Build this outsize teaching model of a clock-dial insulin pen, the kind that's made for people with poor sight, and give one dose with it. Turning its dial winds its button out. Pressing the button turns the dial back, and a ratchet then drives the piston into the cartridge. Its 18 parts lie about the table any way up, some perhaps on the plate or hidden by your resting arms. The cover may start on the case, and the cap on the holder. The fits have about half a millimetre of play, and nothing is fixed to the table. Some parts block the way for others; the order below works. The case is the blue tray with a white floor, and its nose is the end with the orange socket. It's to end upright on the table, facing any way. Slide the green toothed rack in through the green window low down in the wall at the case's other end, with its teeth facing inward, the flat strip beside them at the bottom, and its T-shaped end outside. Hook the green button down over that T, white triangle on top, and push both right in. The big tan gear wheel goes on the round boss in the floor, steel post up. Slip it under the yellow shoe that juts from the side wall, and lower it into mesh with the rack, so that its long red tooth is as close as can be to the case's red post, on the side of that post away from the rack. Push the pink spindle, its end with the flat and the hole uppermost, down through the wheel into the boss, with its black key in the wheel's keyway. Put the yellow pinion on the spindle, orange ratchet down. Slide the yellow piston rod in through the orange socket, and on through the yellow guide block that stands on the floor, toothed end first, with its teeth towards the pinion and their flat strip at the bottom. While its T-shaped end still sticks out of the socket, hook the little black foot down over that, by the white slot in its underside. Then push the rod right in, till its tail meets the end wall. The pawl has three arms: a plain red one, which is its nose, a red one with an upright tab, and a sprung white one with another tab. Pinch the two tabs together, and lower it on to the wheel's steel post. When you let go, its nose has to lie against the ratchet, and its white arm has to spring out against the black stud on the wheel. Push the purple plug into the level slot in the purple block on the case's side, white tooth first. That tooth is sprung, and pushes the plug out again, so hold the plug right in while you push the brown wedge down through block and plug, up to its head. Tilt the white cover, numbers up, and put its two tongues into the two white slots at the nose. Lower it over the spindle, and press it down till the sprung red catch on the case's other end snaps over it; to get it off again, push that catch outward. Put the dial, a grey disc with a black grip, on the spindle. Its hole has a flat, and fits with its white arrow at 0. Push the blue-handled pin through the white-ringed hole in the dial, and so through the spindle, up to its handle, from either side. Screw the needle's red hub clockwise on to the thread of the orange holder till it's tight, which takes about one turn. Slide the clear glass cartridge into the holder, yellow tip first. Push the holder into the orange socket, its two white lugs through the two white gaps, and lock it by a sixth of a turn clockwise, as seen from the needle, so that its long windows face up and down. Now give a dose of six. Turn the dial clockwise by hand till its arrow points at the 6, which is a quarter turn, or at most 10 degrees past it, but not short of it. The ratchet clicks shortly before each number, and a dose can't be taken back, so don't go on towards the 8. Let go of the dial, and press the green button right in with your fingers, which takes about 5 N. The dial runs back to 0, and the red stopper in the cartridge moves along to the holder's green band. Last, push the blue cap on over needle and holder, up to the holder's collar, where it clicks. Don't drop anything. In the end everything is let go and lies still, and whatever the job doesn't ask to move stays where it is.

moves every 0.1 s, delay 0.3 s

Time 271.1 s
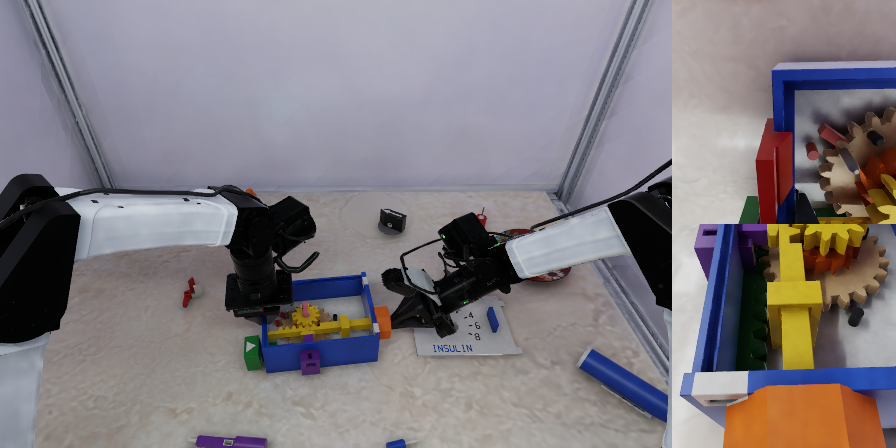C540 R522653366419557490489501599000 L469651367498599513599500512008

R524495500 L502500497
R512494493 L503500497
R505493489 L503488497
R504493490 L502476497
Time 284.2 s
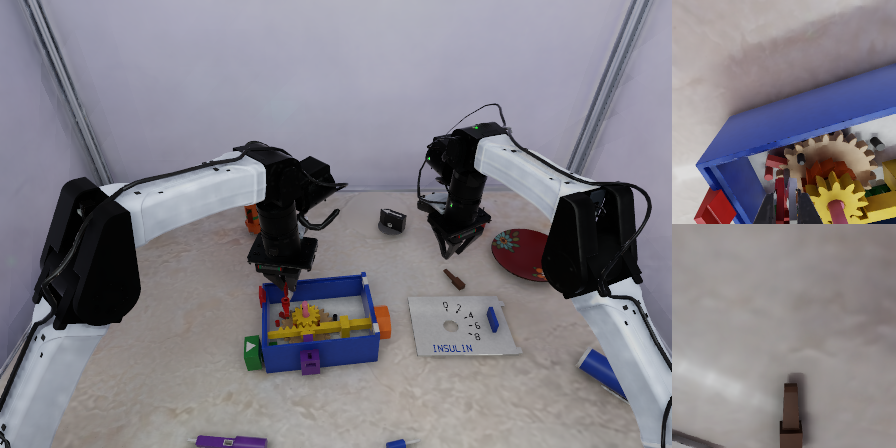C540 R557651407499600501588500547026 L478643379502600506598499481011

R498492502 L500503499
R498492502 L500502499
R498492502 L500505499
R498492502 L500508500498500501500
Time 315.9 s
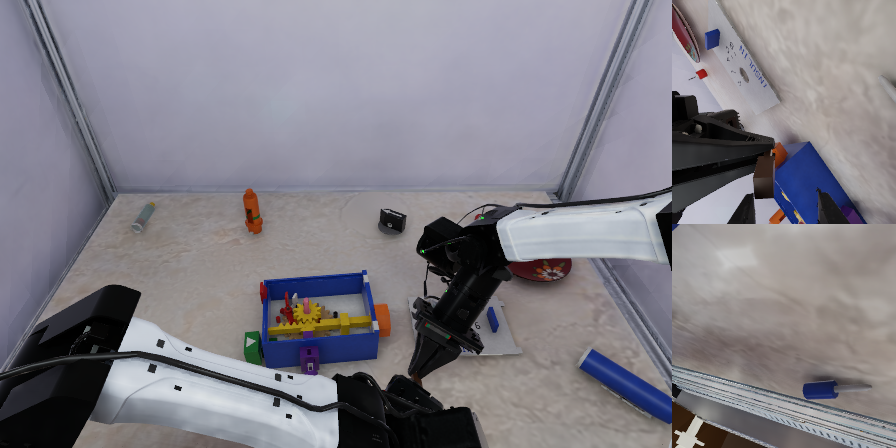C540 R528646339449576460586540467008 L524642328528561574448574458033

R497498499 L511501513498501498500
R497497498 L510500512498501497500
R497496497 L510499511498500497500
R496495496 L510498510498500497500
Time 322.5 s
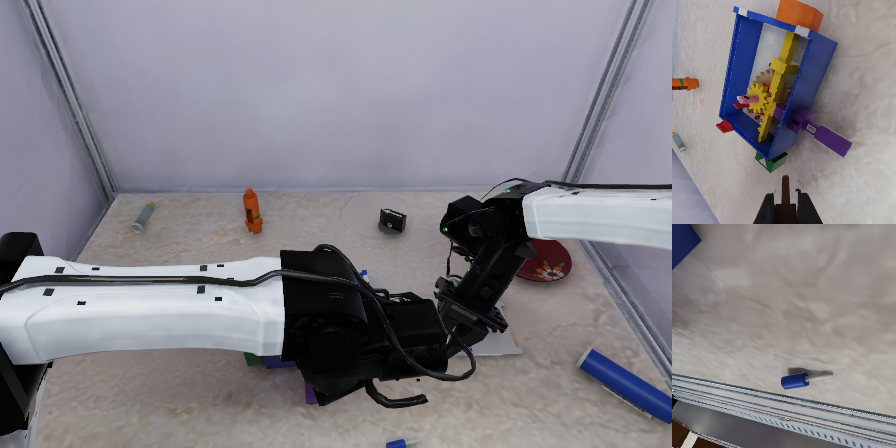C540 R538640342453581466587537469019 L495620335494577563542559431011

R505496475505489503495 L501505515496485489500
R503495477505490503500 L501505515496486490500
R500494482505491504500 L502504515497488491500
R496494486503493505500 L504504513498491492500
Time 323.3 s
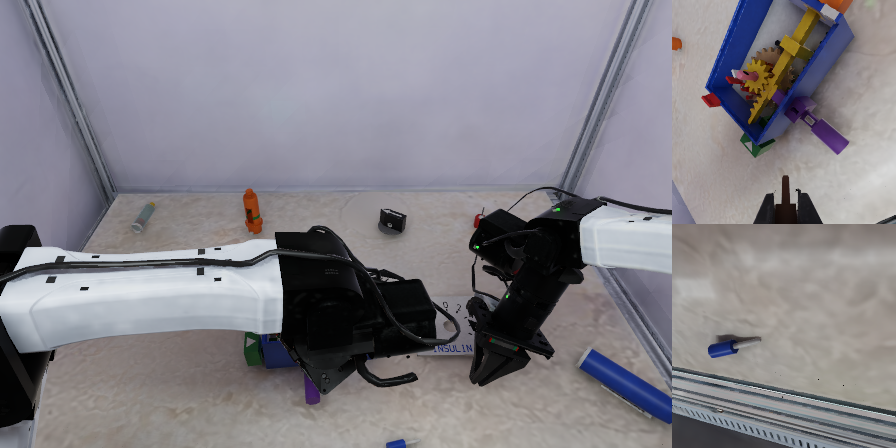C540 R548639331462588473593535486005 L492621336490582556560550438011

R493494487506491504500 L502505515497487490500
R492495490503493505500 L504504514498491492500
R491496492500495505500 L505504512499493494500
R491497493498496505500 L507504512499495494500
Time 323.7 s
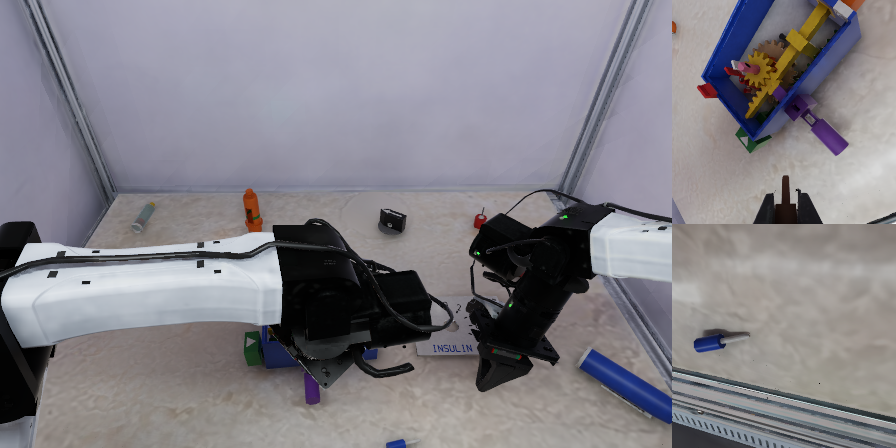C540 R549638329466591477594534495000 L490622337488584553568546442011

R490497492497496505500 L507504513500496495500
R490496492497496506500 L507504513500496495500
R490496492497496506500 L507504512500497495500
R492496494497498505500 L508504508500498496500
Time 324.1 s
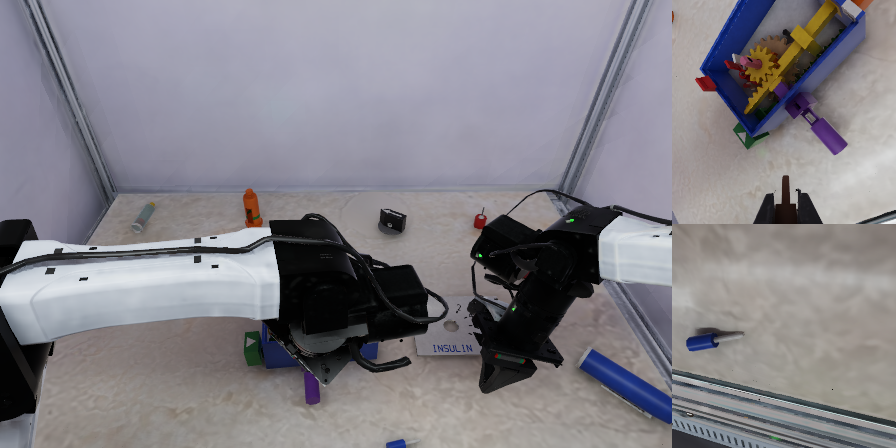C540 R549638328468592479594533498000 L489622337488585552571544445011

R494497495497499504500 L508504504
R496498497498499502500 L506504501
R498499498 L503505500
L501505500
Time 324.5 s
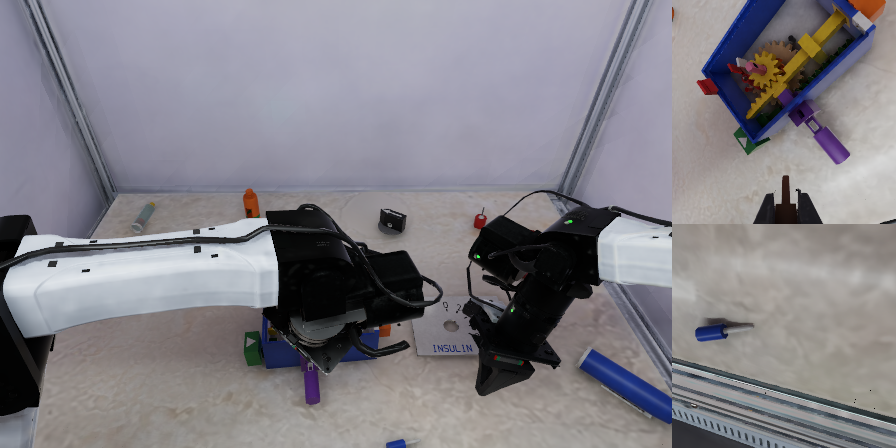C540 R547638327465591477593536501000 L490621340489585551574541447011

L500505499
L499505499
L499505499
L499503499
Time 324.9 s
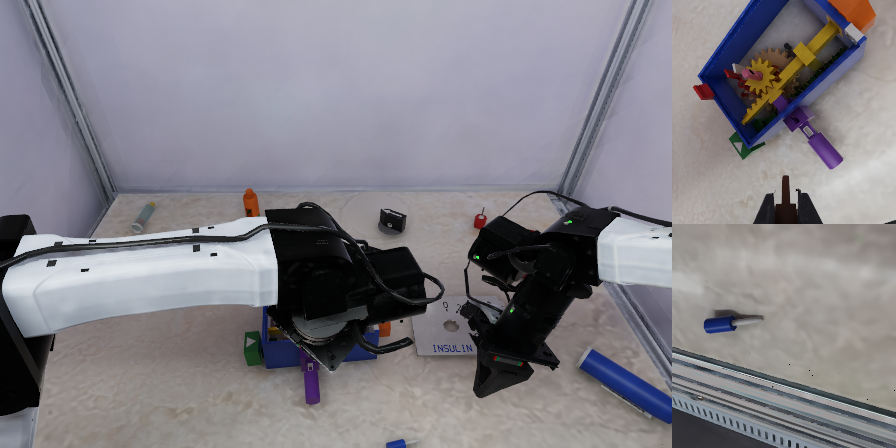C540 R547637326464590476593538501000 L491621340491585551575539447011

L498502499
L498501500
hold
hold
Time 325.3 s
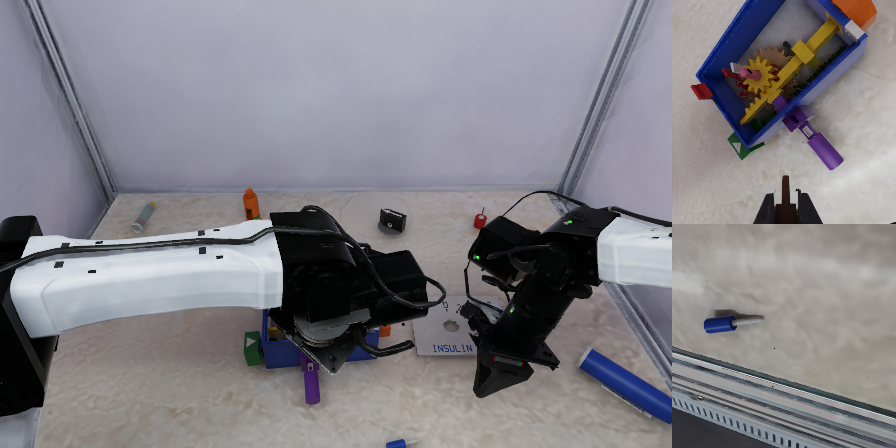C540 R547637326464590476593538501000 L491622340490585551575540447011

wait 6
R499500498507496499500 L496502502498494497500
R498500495513491497500 L493504505496487494500
R495500494518487496500 L492507509494481490500
R495499495521486495500 L491508512492477488500
R494500499523487495500 L493510512492475487500
R494502502524487494500 L495512511492475486500
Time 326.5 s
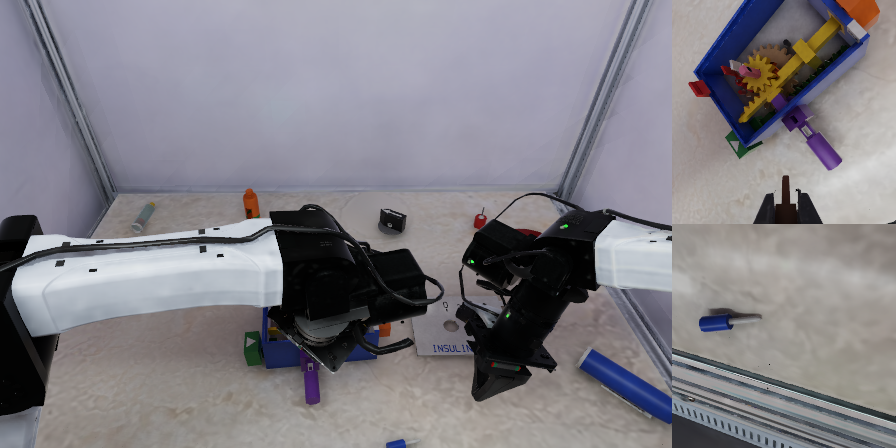C540 R545638325467592478593535508000 L491623341490586549578537450011

R493502504524487494500 L499514510492474486500
R493502506525487494500 L501516511491474485500
R493501507525487495500 L503517513491474485500
R491500507525487495500 L505518514492474484500
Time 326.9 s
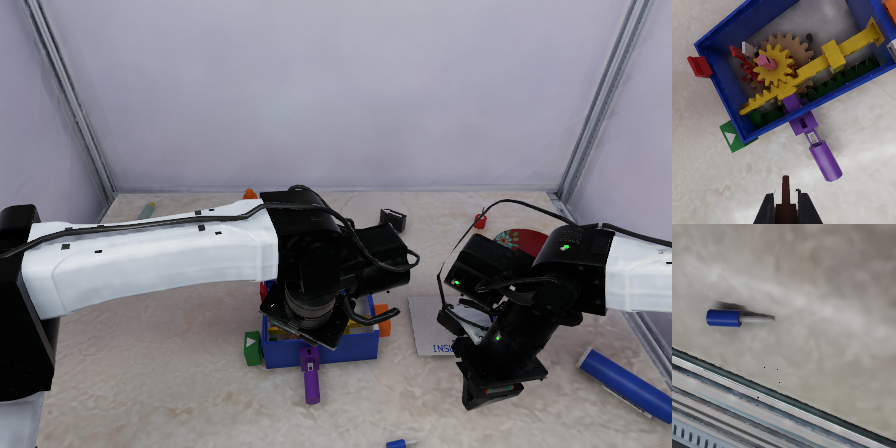C540 R541637322474596491591528530000 L487625346489591541591526467011

R491499508525487495500 L505522514492475485500
R491499508526487495500 L506526513492475485500
R491500509526487495500 L507531510493481488500
R490500509526487495500 L508535507495486490500
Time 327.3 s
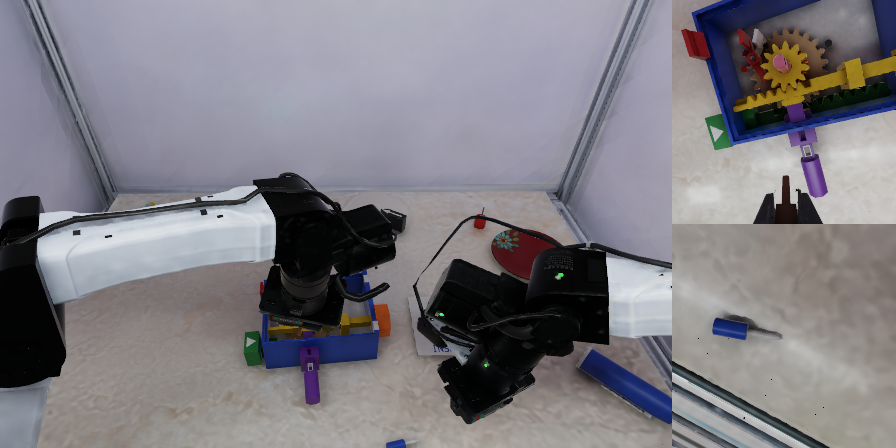C540 R538637320479597508586515549000 L486629350491594532598513489011

R491502509526487494500 L509526503497491493500
R490502510526487494500 L509515502499495494500
R490502510526487494500 L509505503500496495500
R490501510527487494500 L507503502500497496500
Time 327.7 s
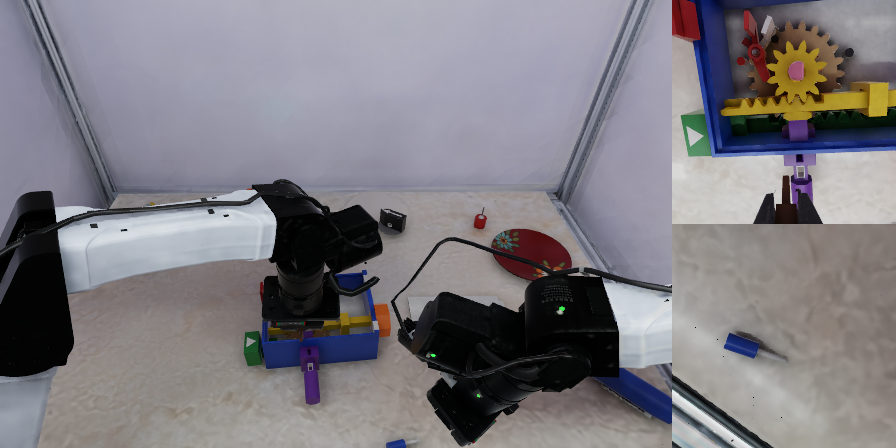C540 R533636319479595525577500564000 L486637353493597524600505505011

R489500510527487494500 L504503501500498497500
R489499509527486494500 L503503501500498498500
R487499510527487495500 L502503501
R486499511527487495500 L502501501
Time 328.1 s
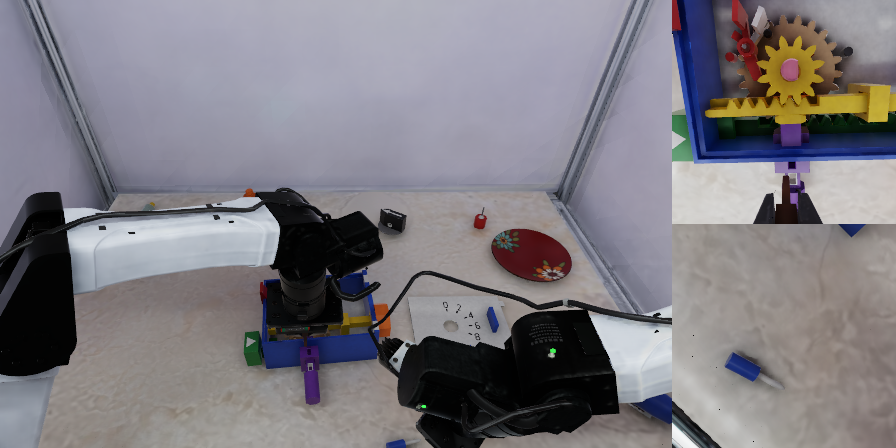C540 R529637319479589541565481574000 L487639353496597524600503508011

R482501511528486496500
R478502512528486496500
R470506513528486496500
R463508514528486497500
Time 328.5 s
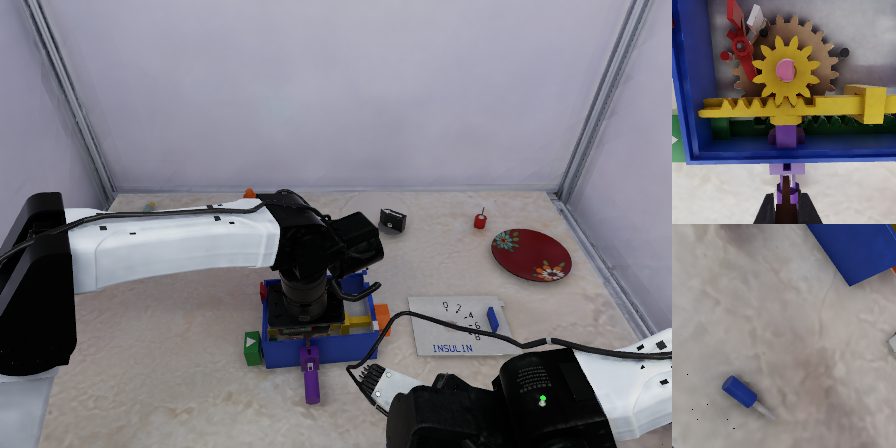C540 R524638318476580555551462577000 L488640353497597524600501509011

R458511516524489498500
R457513517521491500500
R456511518518493501500
R465501515514496504500
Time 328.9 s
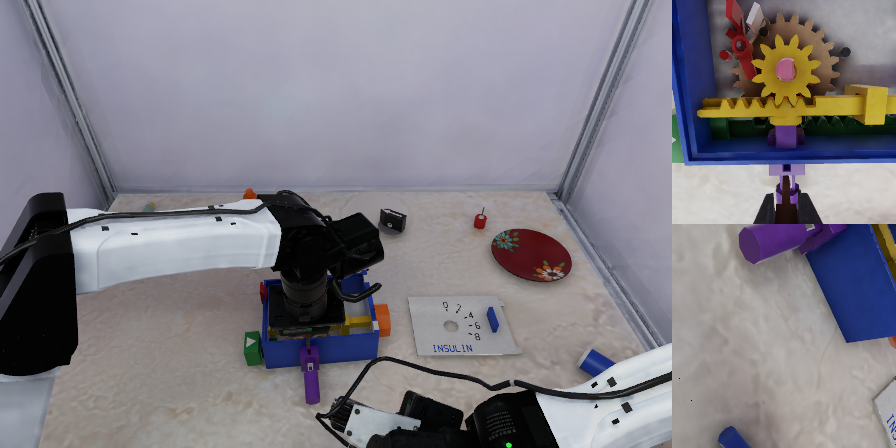C540 R516643319470569566534443574000 L488640353497597524600501510011

R463496515513497506500
R462492516512497507500
R461495517512498507500
R467498517511499505500
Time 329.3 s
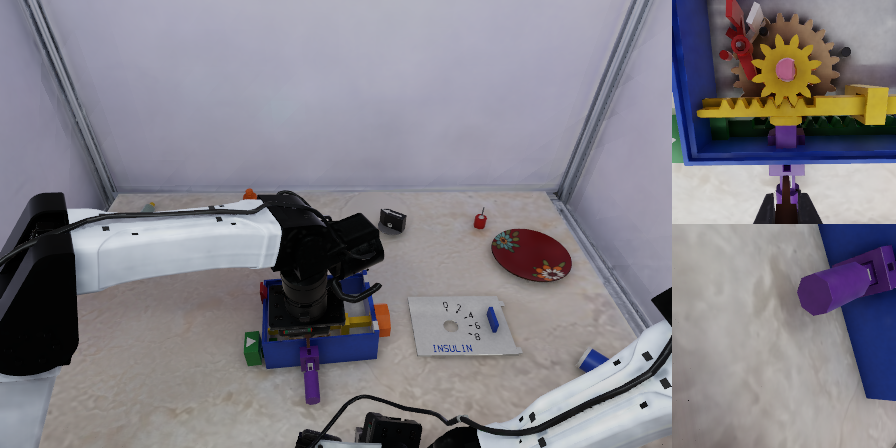C540 R506652321467562571522432570000 L488640353497597524600501510011

R473496515509500505500
R477491516508501506500
R481488517507502507500
R485488518506502506500
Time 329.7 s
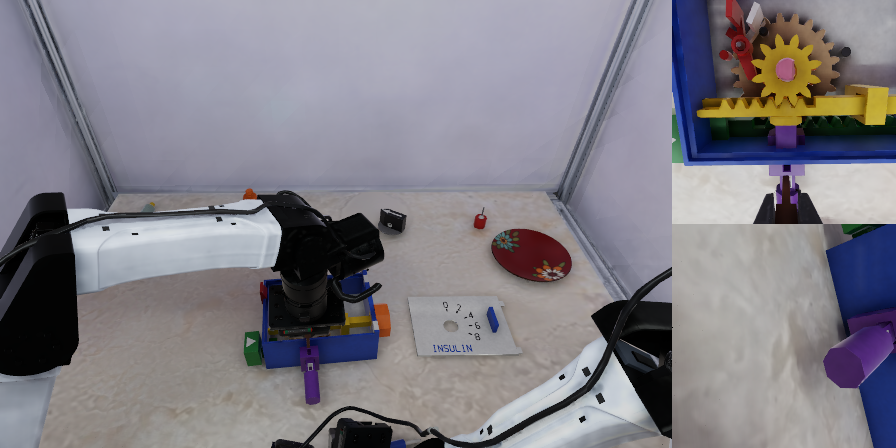C540 R497656323463557573518427566000 L488640353497597524600501510011

R487489518506503506500
R488490517505503505500
R488490516505503505500
R489490516505503505500
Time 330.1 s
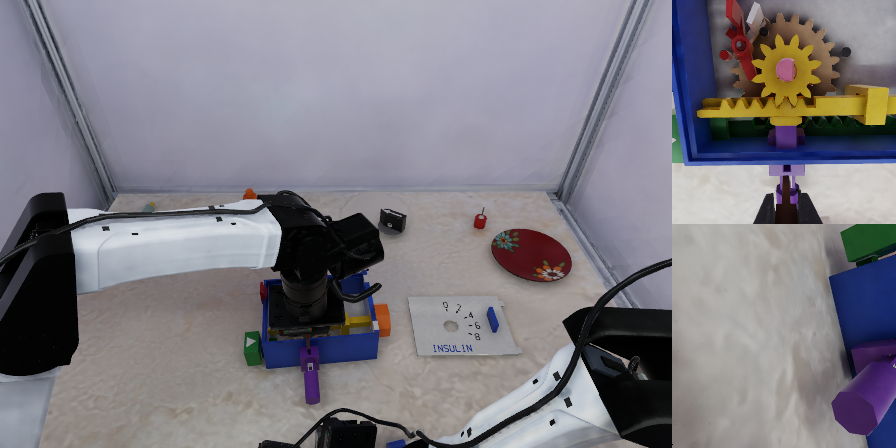C540 R493657325460554574517425564000 L488640353496597524600501510011

R491489514504503505500
R493489512503503505500
R494488511503503506500
R495488510503503506500
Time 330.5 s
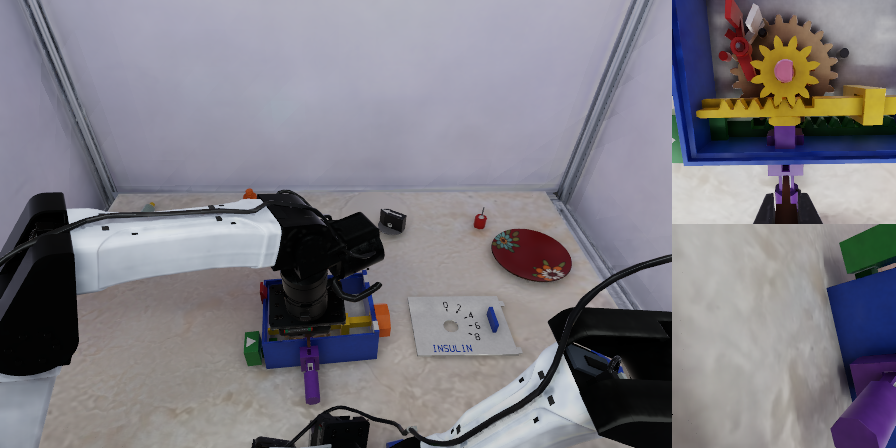C540 R491658327460553575516424562000 L488640353497597524600501510011

R495489510503503506500
R496490509502503505500
R498491508502503504500
R499493506502503503500
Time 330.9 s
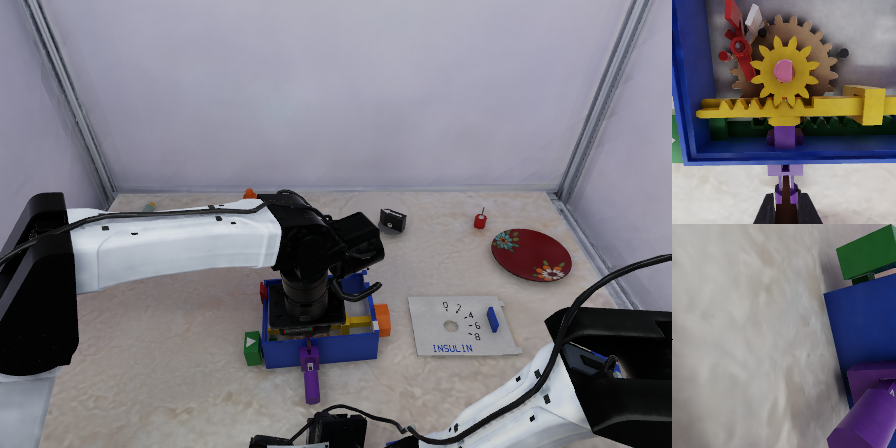C540 R490657327459552575516423562000 L488640353497597524600501510011

R499495503501502502500
R499496501
R499498500
hold
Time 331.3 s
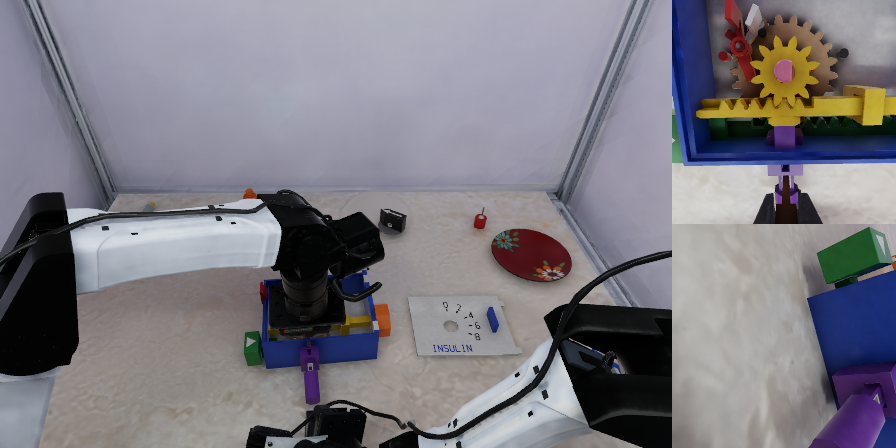C540 R489656329459550577520423560000 L488640353497597524600501510011

hold
hold
hold
L499503501
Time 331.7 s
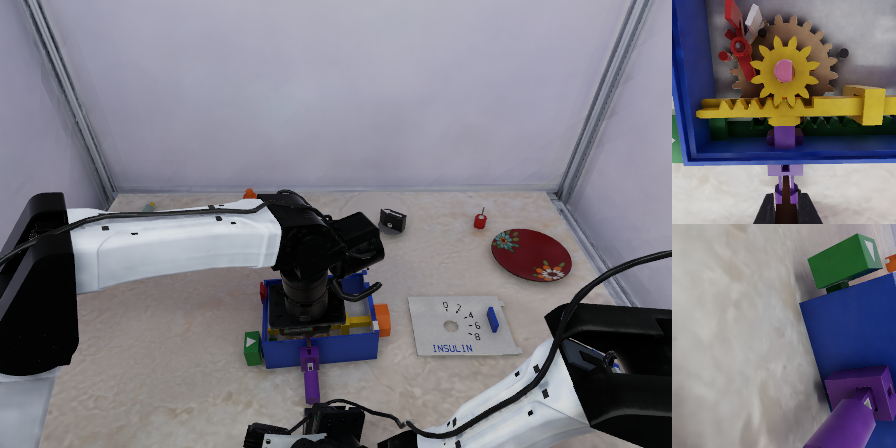C540 R489655330459549577521423560000 L488640353497597524600501510011

L499506501
L499510501
L499513501
L499513500
L498515499
L497515499
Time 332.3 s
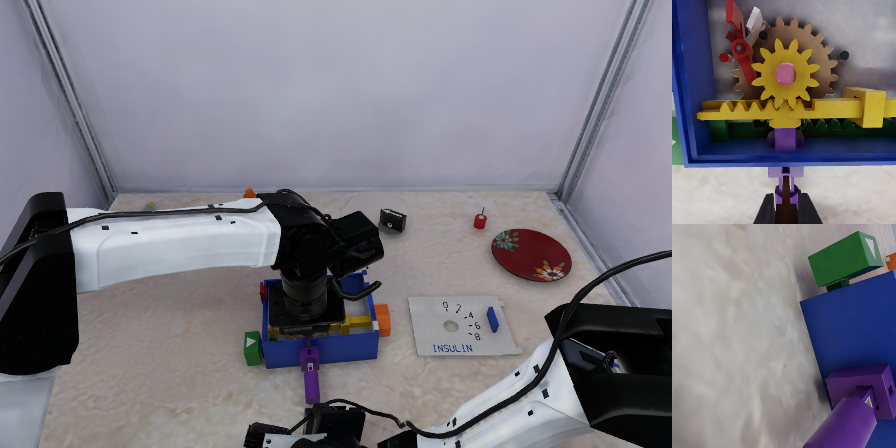C540 R489655330460549577521423560000 L488640354497597524599500510011

L497517498
L497518498
L497517498
L498514498
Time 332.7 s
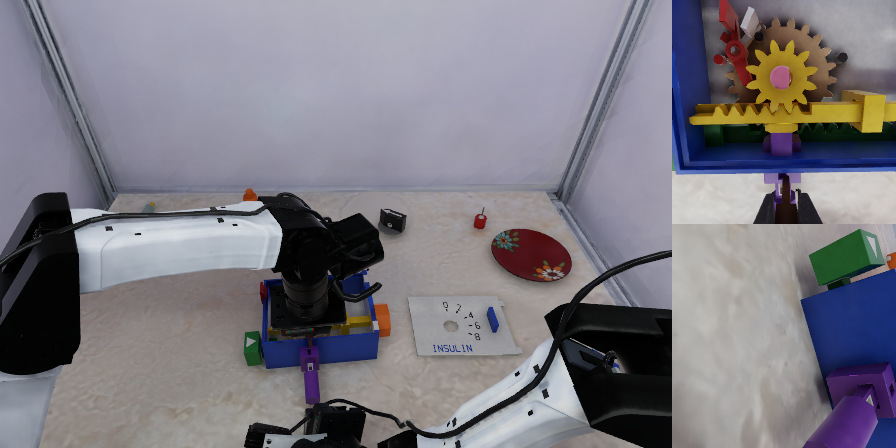C540 R489655330460549577521423560000 L488641354498597525599500510011

L498511498
L497509498
L496509498
L496509498
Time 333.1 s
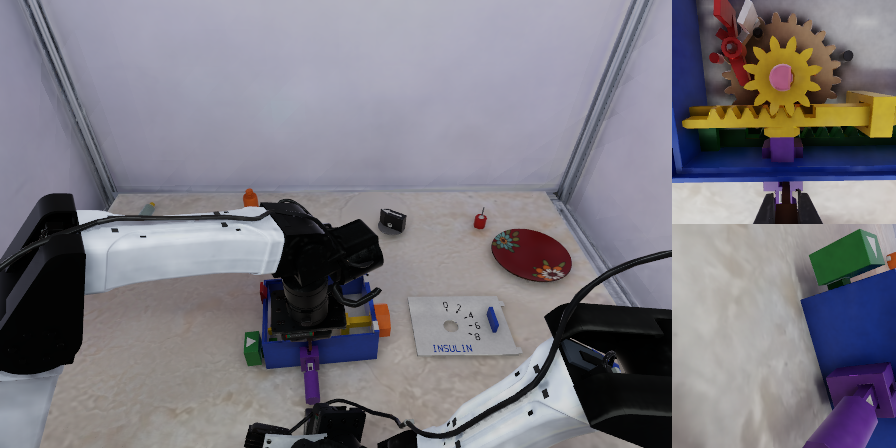C540 R489655330460549577521423560000 L488644354498597524599500510011

L497507498
L499503499
L499502499
hold
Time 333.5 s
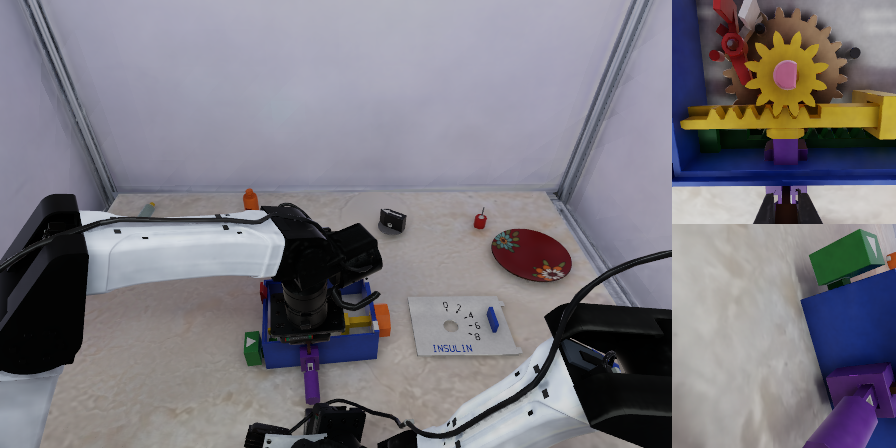C540 R489655330460549577521423560000 L488645354497597524599501510011

hold
hold
hold
R500499506
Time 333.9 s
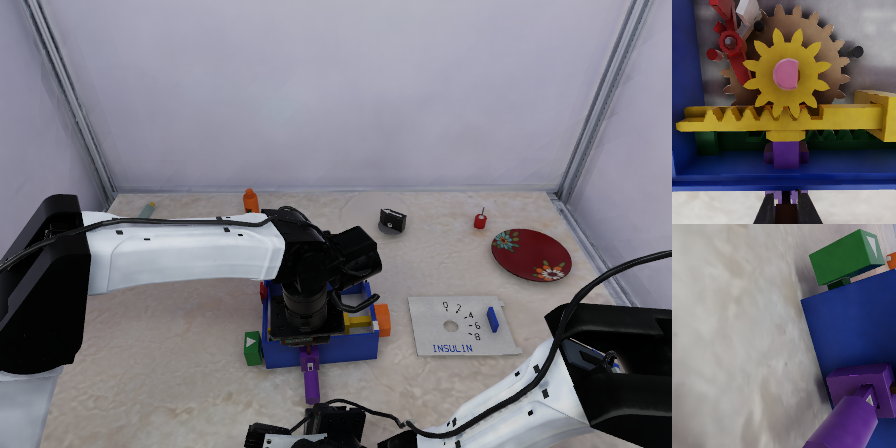C540 R489655330460549577521423560000 L488646354497597524599501510011

R499499511
R499498515
R498498516501500501500
R497498513
R497498511
R498499511
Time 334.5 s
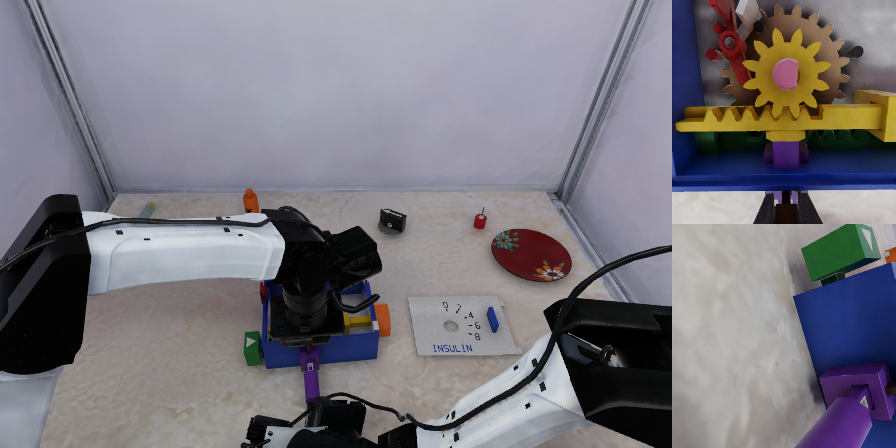C540 R490655333461549578522423560000 L488646354497597524600501510011

R498501509
R498501509
R497501508
R498502508
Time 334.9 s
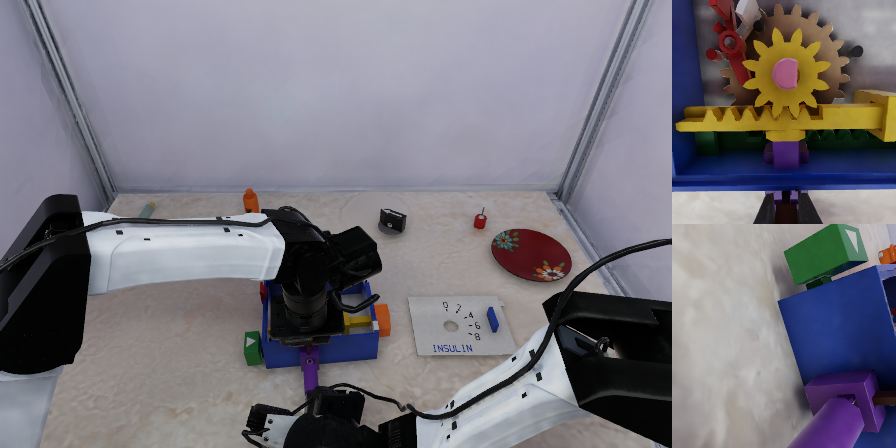C540 R489654336461548578523423559000 L488646354497597524600501510011

R498501507
R499501507
R499501507
R499501507
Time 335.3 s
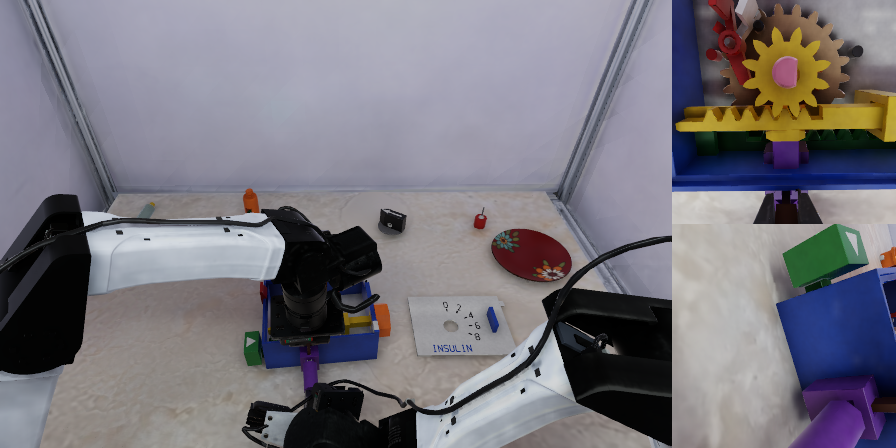C540 R489654336460549578521423560000 L488646354497597524600501510011

R499501507
R499501506
R499502502
R500501502
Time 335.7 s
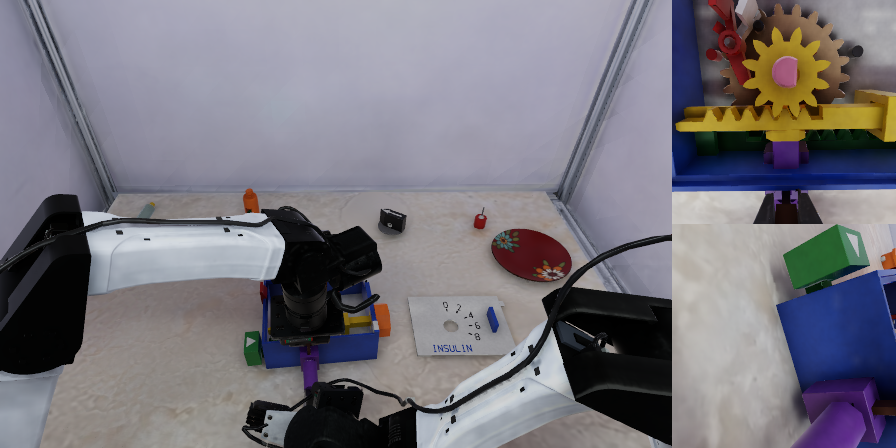C540 R489654337460549578521423560000 L488646354497597524600501510011

hold
hold
hold
hold
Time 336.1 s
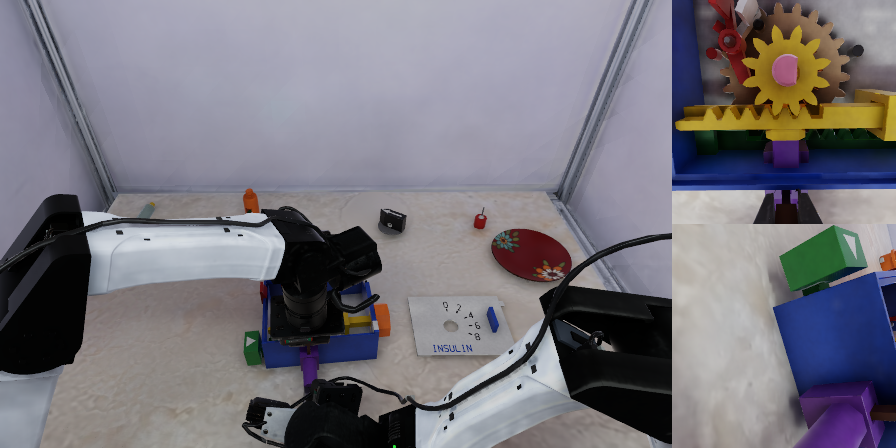C540 R488654338459548577521423560000 L488646353497597524600501510011

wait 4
L501504501
L501508501499500499500
L500508501
L500510500
L500511501498500500500
L500513501
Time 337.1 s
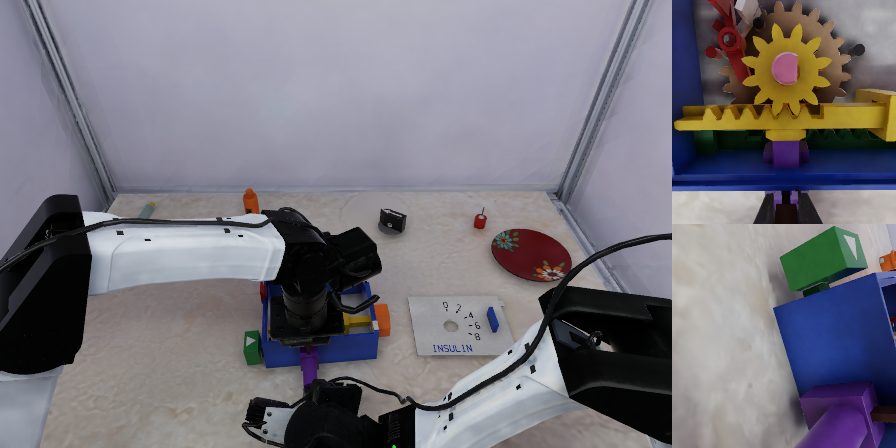C540 R488654338459548578522423560000 L488647353497597524600501510011

L500516501497501500500
L500519500497501500500
L499522501496501500500
L499522501496500500500
L500521500496500501500
L500521500496500501500
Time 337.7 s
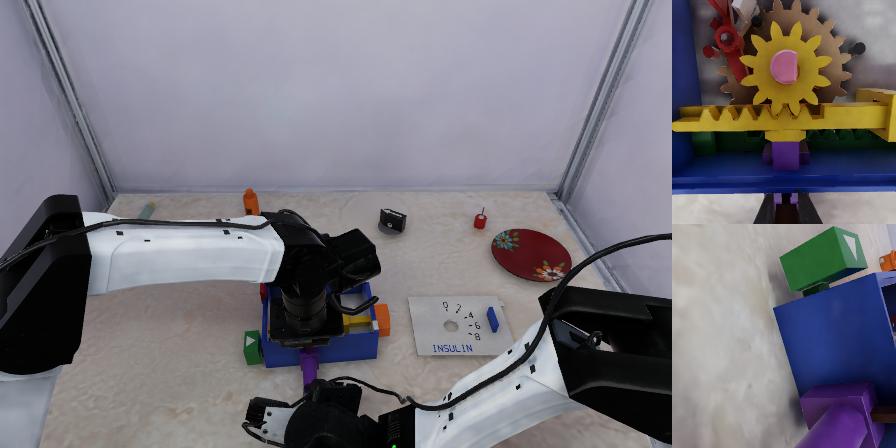C540 R488654338459548578522423560000 L488647353498597524600500509011

L499521500496500501500
L499521501496500501500
L499521501496500501500
L500521500496500501500
L499521500496499501500
L499521501496499501500
L500521501496499501500
L499521501496499501500
L499521500496499501500
L499521500496499501500
L500500500500500500500
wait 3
L500499500
L500497500
L500497500498500500500
R501501501 L501498500496500500500
R502500501 L501498501497500499500
R502500502 L501498501497500499500
L502498501
R502501502 L502498500
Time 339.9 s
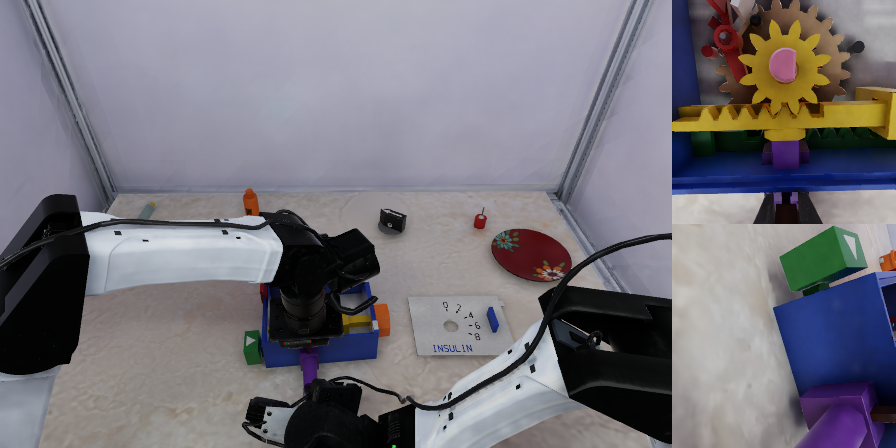C540 R488654338459548578522423560000 L488647353498597524600500508011

R502501502 L502499500
R501501501
L502502499
L502505498
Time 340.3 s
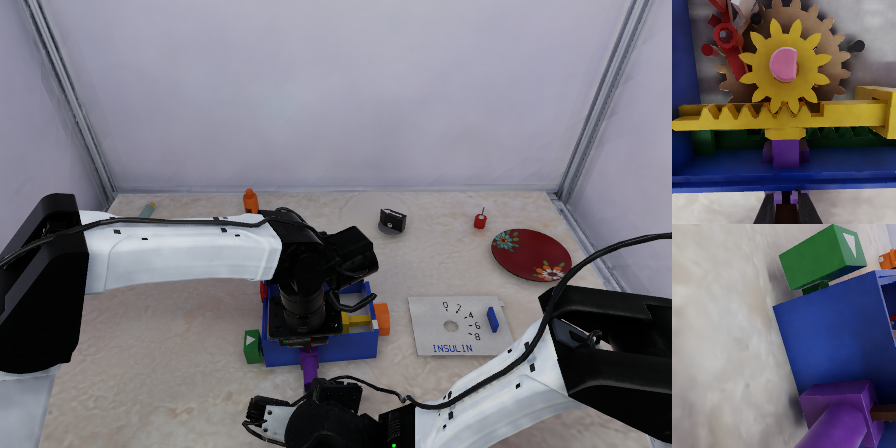C540 R489654338460548578522423559000 L488647354499597523600499509011

L502507498
L502508498
L502510499
L502512499
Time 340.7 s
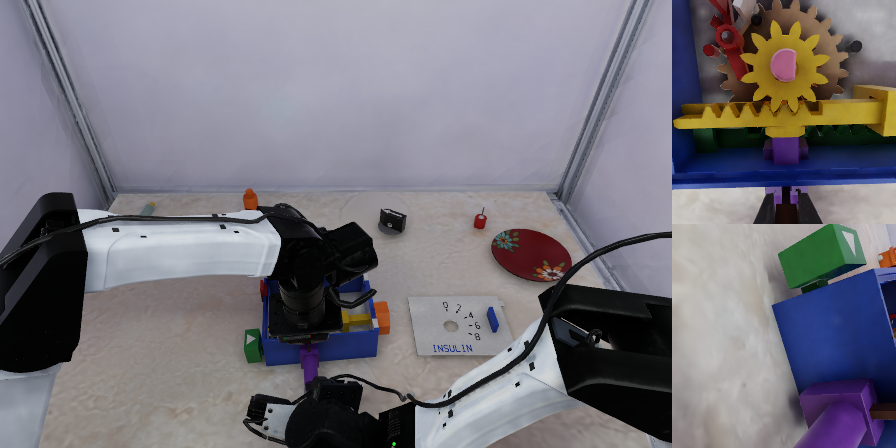C540 R489654339460548578522423559000 L488646354499597523600499509011

L502512499
L501511499
L501510499
L501510498
L501510498
L501510498
L500510498
L500508498
L500508498
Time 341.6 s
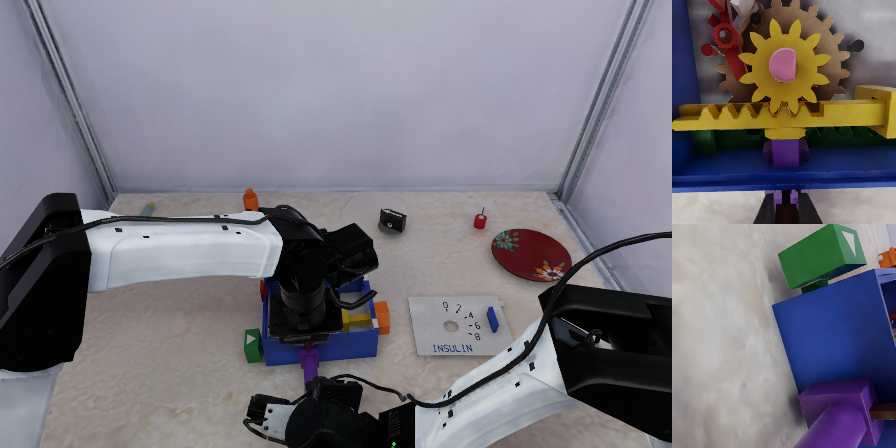C540 R489654339460548578522423559000 L488647354499597522600500509011

L499507499
L499507499
L499507499
L500507499
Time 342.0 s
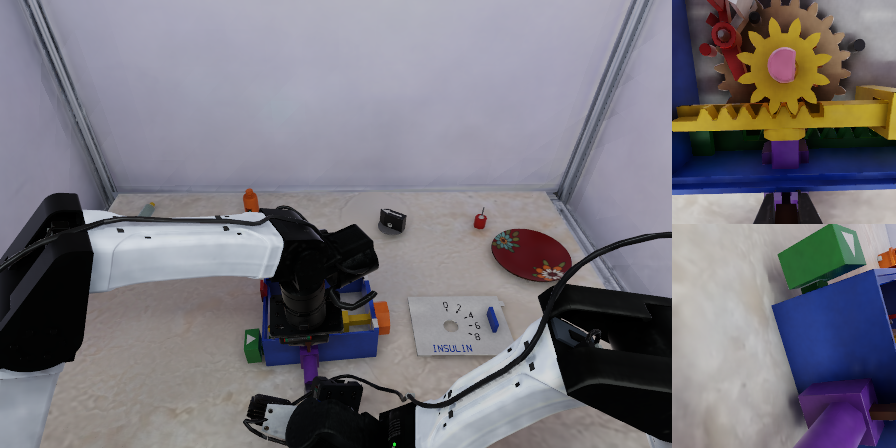C540 R489654339460548578522422559000 L488647354498597522600500509011

L500507499
L499507499
L500507499
L500507499
L500506499
L500504499
L500503500
L500501500
L500501500500500500514
L500501500500500500511
L500501500500500500509
hold
L500498502
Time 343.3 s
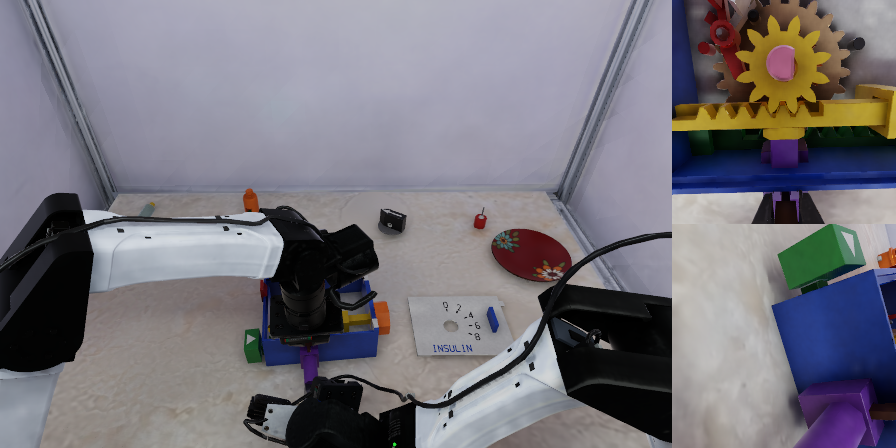C540 R489654339460548578522422559000 L488647354499598521600499509017

L500498502
L500498502
L500498502
L501496501
L501494499502500500500
L502491497503500501500
L502487496503499501500
L500488498503499501500
L501488498503499501500
L502488500503499500500
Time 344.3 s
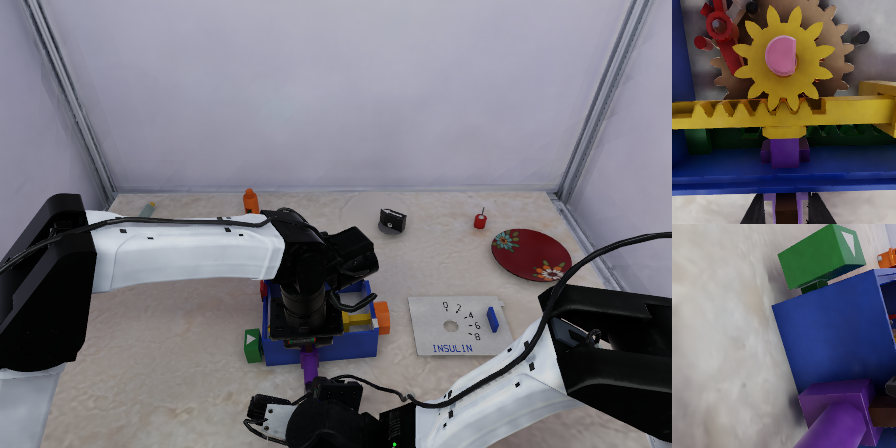C540 R489654339460548578522422559000 L488648353498598521600500508022

L502488500503499500500
L503488500503499500500
L503488500503499499500
L503489501503498499500
